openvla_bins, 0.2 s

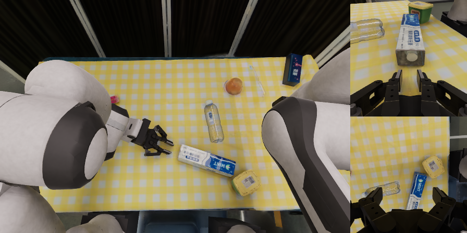R 270 49 568, -2 38 92, -10 92 -38, 85. L -29 127 829, 82 43 37, -30 88 -36, 26. Camera 843, 0 -38 -93

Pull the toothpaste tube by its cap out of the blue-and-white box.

128 128 128 128 128 128 255 136 132 126 128 128 128 79
